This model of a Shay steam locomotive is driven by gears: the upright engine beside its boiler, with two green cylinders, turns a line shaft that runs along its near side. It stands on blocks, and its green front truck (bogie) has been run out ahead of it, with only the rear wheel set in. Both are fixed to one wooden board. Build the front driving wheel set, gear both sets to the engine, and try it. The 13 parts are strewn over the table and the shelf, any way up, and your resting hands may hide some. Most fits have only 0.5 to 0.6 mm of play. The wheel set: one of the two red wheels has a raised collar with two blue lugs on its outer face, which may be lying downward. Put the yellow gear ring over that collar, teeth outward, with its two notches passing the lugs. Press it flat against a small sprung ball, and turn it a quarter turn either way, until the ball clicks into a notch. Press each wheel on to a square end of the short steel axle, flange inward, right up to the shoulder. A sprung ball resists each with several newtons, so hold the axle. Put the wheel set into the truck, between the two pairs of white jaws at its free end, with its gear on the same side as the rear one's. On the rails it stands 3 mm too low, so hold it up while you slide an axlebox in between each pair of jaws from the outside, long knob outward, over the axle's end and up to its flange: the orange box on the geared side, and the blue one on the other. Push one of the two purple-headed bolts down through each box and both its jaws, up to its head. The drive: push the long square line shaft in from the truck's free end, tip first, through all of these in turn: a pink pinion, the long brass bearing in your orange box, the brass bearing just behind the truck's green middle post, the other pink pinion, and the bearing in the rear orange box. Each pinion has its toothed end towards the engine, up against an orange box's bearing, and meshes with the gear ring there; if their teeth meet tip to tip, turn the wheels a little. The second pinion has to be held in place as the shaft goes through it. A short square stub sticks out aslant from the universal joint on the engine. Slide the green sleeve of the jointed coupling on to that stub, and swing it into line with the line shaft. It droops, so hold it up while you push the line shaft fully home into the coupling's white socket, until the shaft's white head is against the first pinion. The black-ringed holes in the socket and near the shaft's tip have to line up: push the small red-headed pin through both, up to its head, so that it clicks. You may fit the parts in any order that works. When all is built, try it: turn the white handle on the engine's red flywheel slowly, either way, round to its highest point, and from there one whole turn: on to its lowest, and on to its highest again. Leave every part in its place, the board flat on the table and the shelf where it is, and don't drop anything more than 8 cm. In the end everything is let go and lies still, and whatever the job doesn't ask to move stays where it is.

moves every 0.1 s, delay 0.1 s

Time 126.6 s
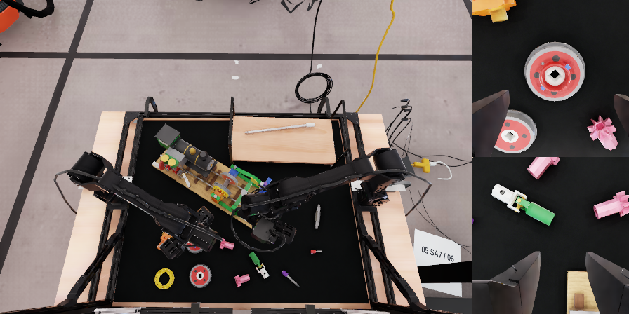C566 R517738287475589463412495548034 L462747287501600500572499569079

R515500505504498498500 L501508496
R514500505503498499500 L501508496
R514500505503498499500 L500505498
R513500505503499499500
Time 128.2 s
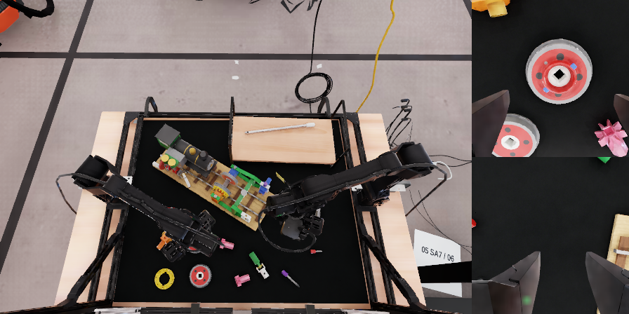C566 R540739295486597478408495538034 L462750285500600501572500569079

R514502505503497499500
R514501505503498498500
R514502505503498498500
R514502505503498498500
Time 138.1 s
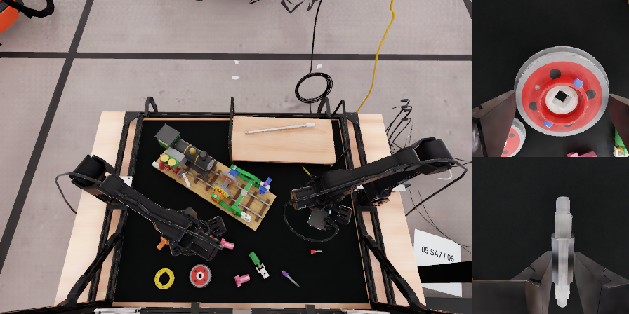C566 R568747305507598484410514541016 L474747286524597508589475538067

R495493497495507497490 L513492500503503492490
R495493497495507497490 L514491500503503491490
R497495498496505497490 L510494501502502494490
R497495499496505497490 L510495501502502494490
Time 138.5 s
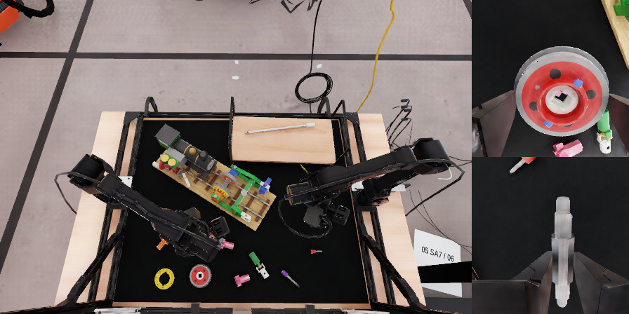C566 R566744304509597477414520548016 L479744286534593510587465533067

R497494498495506497490 L511493500502503493490
R496493497495508497490 L513492500503503492490
R496492497495507497490 L513492501503503492490
R497494498496505498490 L509494501502502494490
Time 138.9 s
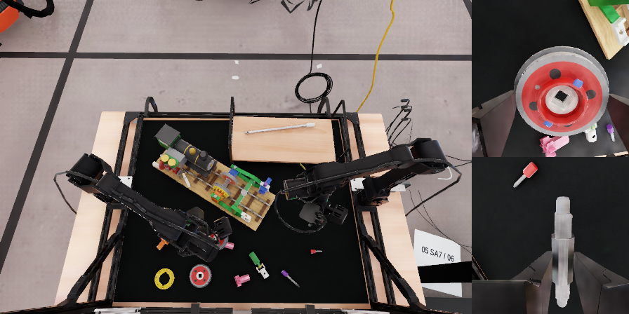C566 R564742303511594469421527554016 L485741286545589511584454528067

R497495498496505498490 L510494501502502494490
R496494497495506497490 L511493500503502494490
R495493497495507497490 L513491500503503492490
R495493498495508497490 L513492500503503492490
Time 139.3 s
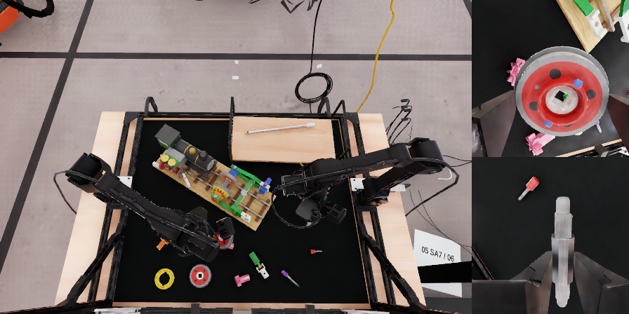C566 R563740302511592463425532558016 L488739286552585512581447524067

R497495499496505497490 L510494501502502494490
R496494498496505498490 L510494500502502494490
R496493497495506497490 L511493501502502493490
R496492497495507497490 L513492501503503492490
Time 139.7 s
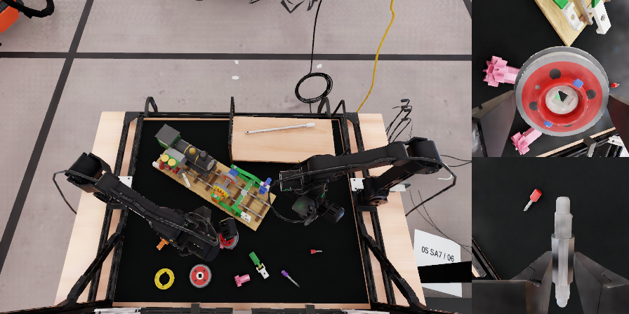C566 R561737301511589456432539562016 L494736286561578512576438519067

R496493498495508497490 L513492501503503492490
R497495499496505498490 L509495501502502494490
R496495498496505498490 L509494501502502494490
R496493497495506497490 L512493500503502493490
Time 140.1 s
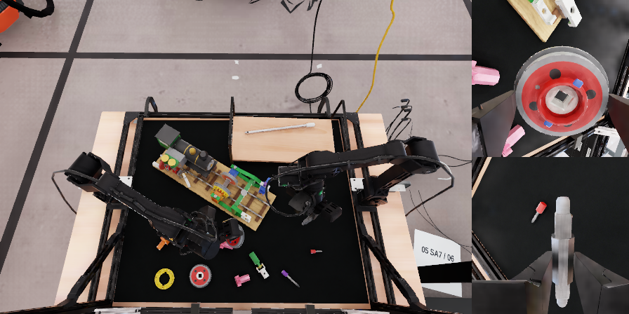C566 R559735300510586450439545565016 L498733286569572512570430514067

R495492497495507497490 L513491500503503492490
R495492498495508497490 L513491501503503492490
R497495498496505498490 L509495500502502495490
R497495498496505497490 L510494500502502494490
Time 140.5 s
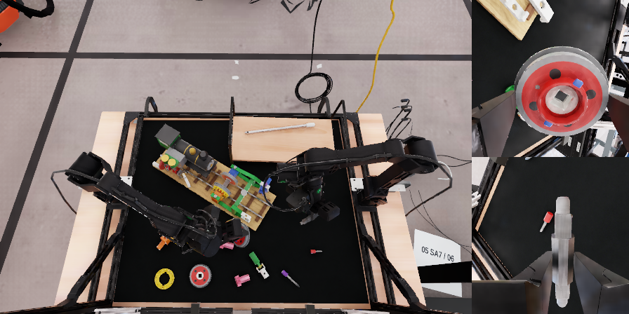C566 R558732299509583444446551567016 L503730286575565512564424509067

R496494498495506497490 L512493500502503493490
R495493497495507497490 L513492500503503492490
R495492498495508497490 L513492501503503492490
R497494498496505498490 L509495501502502494490
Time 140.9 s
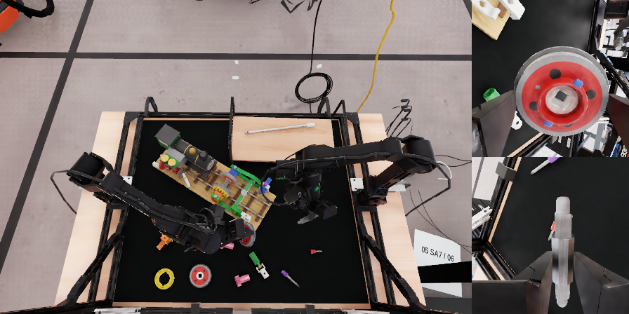C566 R556730299507579439454557568016 L507727286582557510557418504067

R497494498496505498490 L509494500502502494490
R496494498496506497490 L511494500503502493490
R495492498495507497490 L513493500503503492490
R495492497494507497490 L513492501503503492490
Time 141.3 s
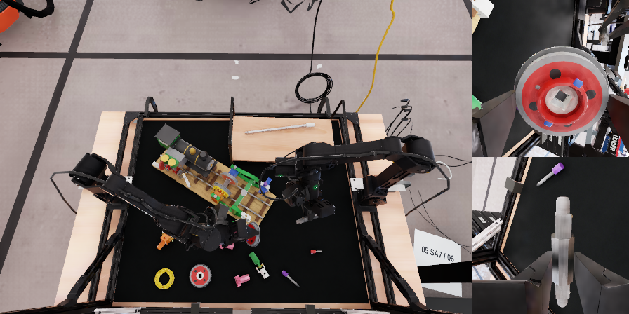C566 R554727298504575434462562568016 L512725286587548509548413500067

R496495498496505498490 L509495500502502495490
R496495498496506497490 L509495500502502495490
R495493498495506497490 L511493499502503493490
R495492498494507497490 L513492500503503492490
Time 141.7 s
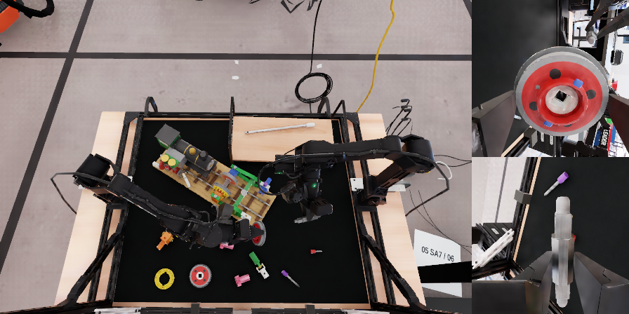C566 R553725297501571429470568567016 L516722286591540507541409496067

R495492497495507497490 L513492501503503492490
R497495498497505498490 L509495500502502495490
R497495498497505498490 L509496500502502495490
R497494499496505498490 L510495499502502494490
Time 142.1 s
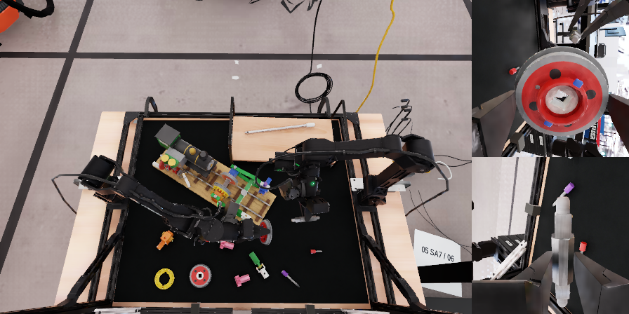C566 R551722296497566425478573565016 L521719287595530505531405491067

R497494499496505498490 L512494500502502494490
R496495498496505498490 L511495500502502495490
R497495498496505498490 L509496500502502495490
R497495499497504498490 L508496499501502496490
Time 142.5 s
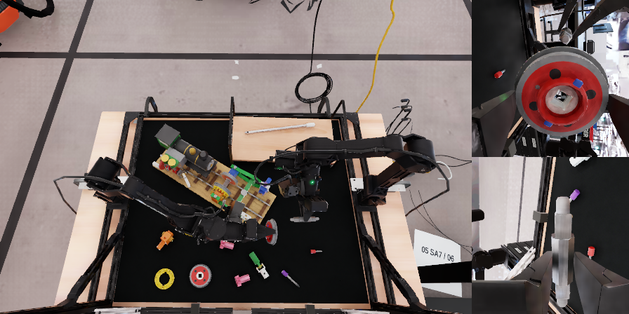C566 R550721295494562422485577563016 L525717287597523503524404488067

R498496499498503499490 L507496500501502497490
R499498499 L507498499501501497490
L506499499
L506500499
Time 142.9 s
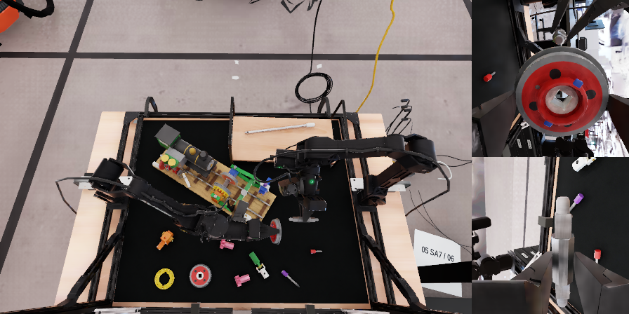C566 R549719295492561421488578561016 L528716287598519501519403486067

L506499500500501499490
L505499500
L505500499
L505499500500500499490
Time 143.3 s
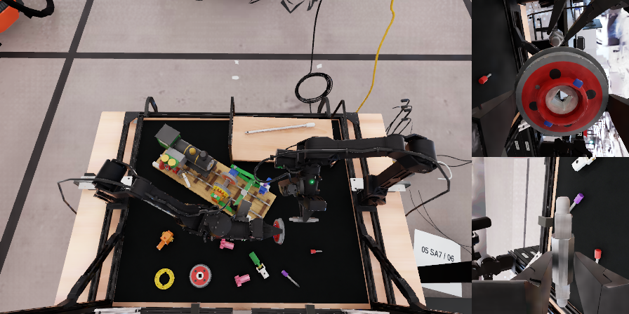C566 R549719295492561421489578561016 L531716287598518501518403486067

L505501500
L505500500
L505499500500500499490
L504500499
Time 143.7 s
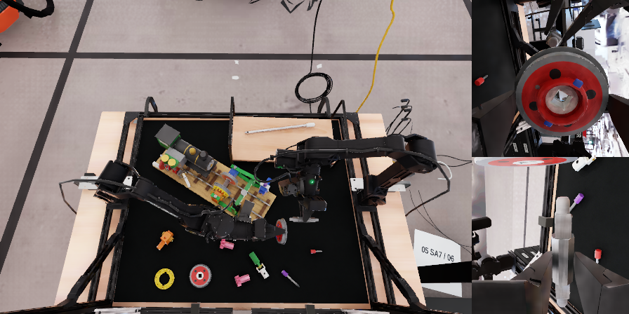C566 R549719295492561421489578561016 L532716287599517501517402486067

L505500500501501499490
L505500499
L505500500
L502500500
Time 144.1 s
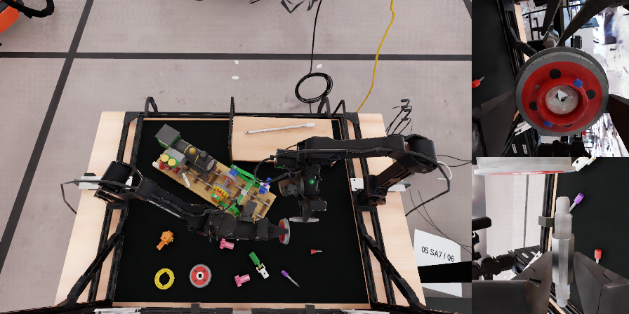C566 R549719295492561421489578561016 L534716287599516500516402485068

L501500500
hold
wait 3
L500501505500500499490
L500501508
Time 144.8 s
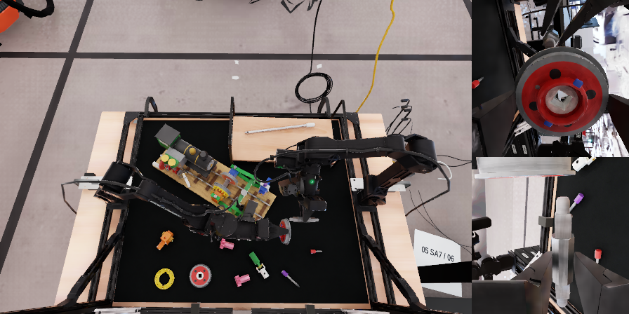C566 R549719295492561421489578561016 L535716287599516500515402485068

L500502510
L500500505
L499501505
L499501506
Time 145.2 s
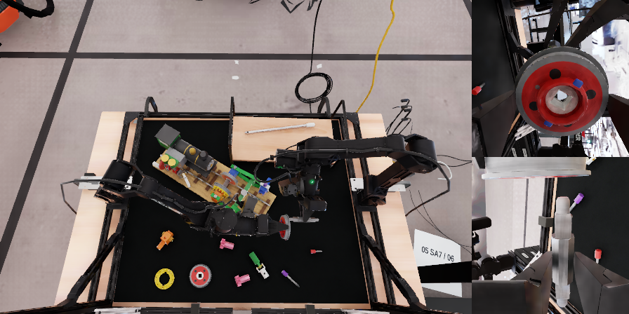C566 R549719295492561421489578561016 L535716290599515500515402485068

L500501507
L500501506
L500500505
L500501504
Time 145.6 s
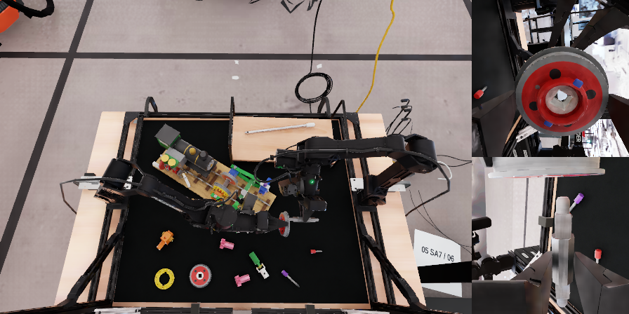C566 R549719295492561421489578561016 L535717293599515500515402485068

L500500505
L500502505
L500501505
L500500505
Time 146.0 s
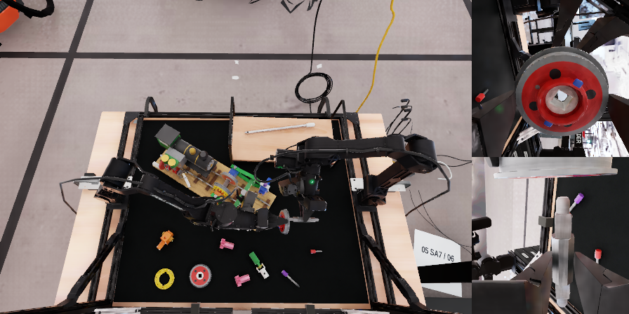C566 R549719295492561421489578561016 L535717294599515500515402485068

L500501505500499499490
L500500503
L502500501
L504501500
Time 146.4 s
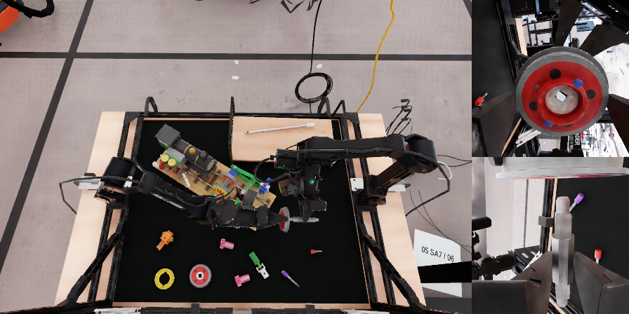C566 R549719295492561421489578561016 L535717296599514501514402486068

L505500500
L505501501
L503501500
hold
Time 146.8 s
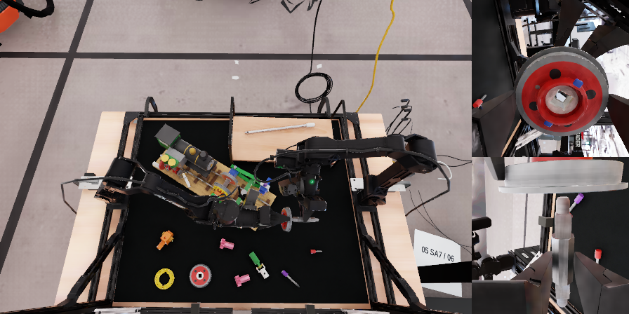C566 R549719295492561421489578561016 L537717296599514501514402486068

hold
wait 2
L502500500
L504500501
L505501500500500499490
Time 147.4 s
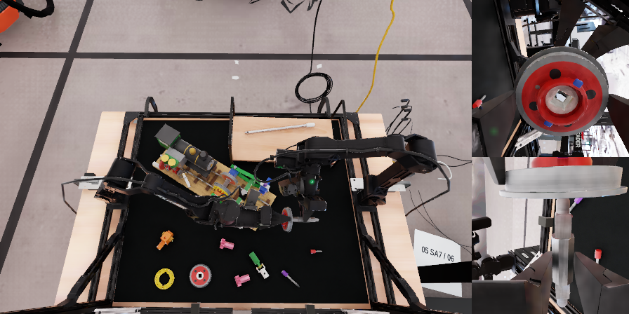C566 R549719295492561421489578561016 L538717296599514501514402486068

L504502500
L503502500
L504499500
L503500500
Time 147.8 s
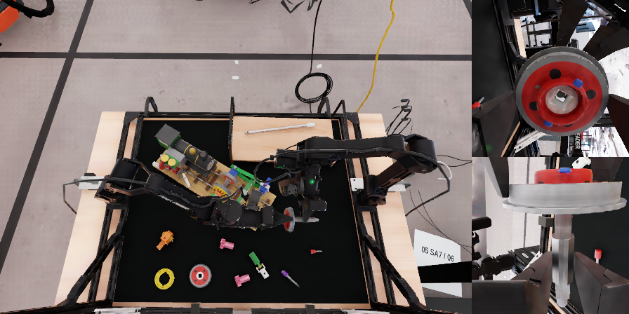C566 R549719295492561421489578561016 L539717296599513501513402486068

hold
hold
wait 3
L502500499
L504499501
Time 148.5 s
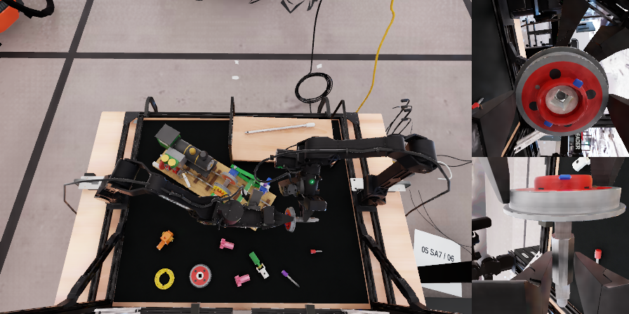C566 R549719295492561421489578561016 L540718296599513501513402486068

L505501501499500500490
L503501501
L503501500
L504500501
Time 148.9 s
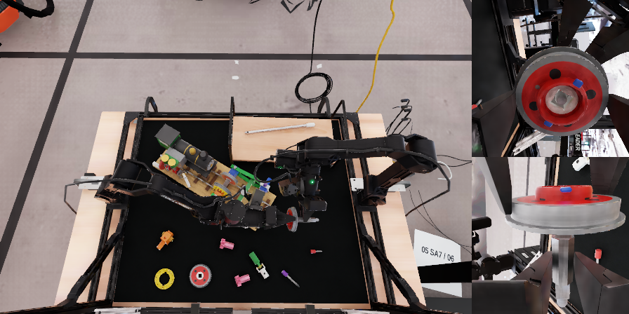C566 R549719295492561421489578561016 L541718296599513501513402486068

L504501500
L503501501
L502501501
L502501501
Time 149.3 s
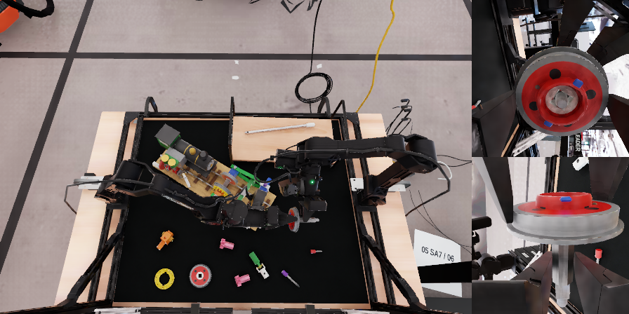C566 R549719295492561421489578561016 L542718296599513501513402486068

L501501501
hold
hold
hold
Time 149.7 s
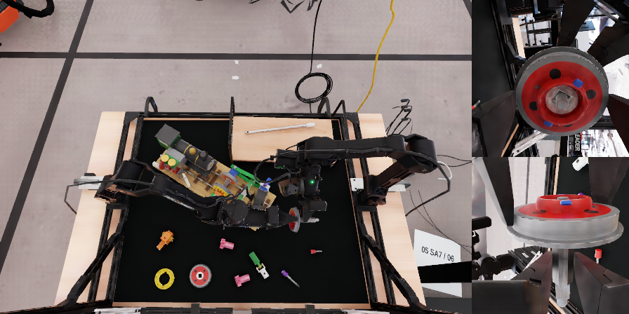C566 R549719295492561421489578561016 L543718296599513500513402486068

L502501499
L504501500
L504501501
L504500501
L505501501
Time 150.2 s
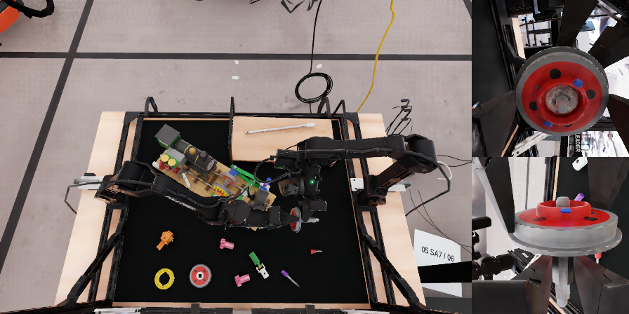C566 R549719295492561421489578561016 L544718296599513500513402486068

L504500501
L503500501
L503503501
L502501501
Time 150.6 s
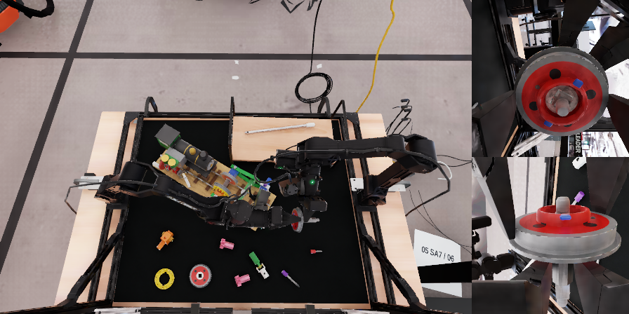C566 R550720295493561421489578561016 L545719296599513500513402486068

hold
L500499501
L499499501
hold
hold
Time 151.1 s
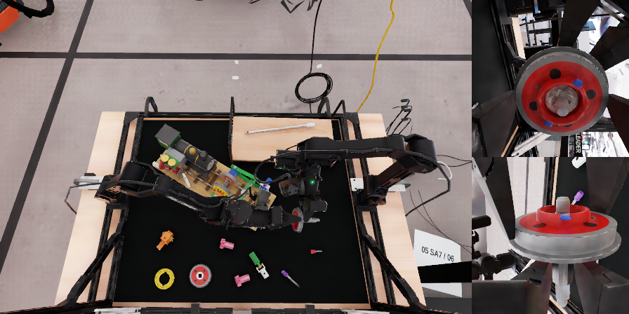C566 R550720295493561421489578561016 L545719296599513500513402486068

hold
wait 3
L500500500500500500514
L500499499500500500509
L500501499500500500506
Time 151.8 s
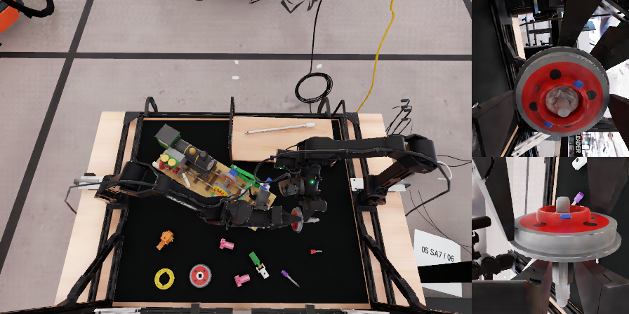C566 R549719295492561421488578561016 L545719296599513500513402486073

hold
hold
hold
hold
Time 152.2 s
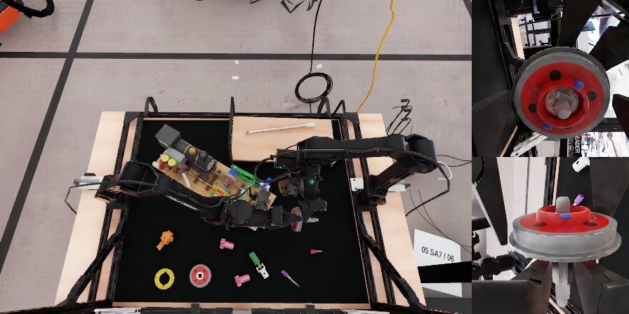C566 R549719295492561421488578561016 L545718296599513500513402486076

hold
L494500500
L488499499500500501500
L485499500
L487498499
L488501499500500502500
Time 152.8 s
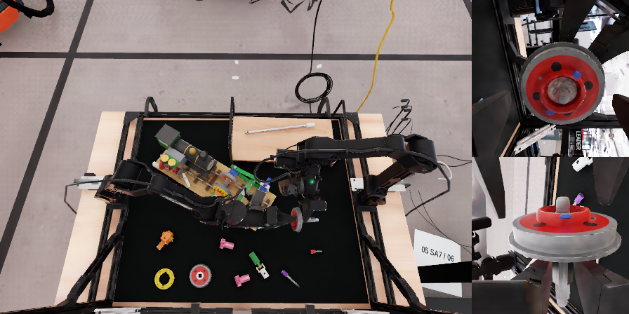C566 R549719295492561421488578561016 L540718295599514500514402486076

L487501497500501504500
L486503496500500505500
L486502496500500504500
L486502496500500504500
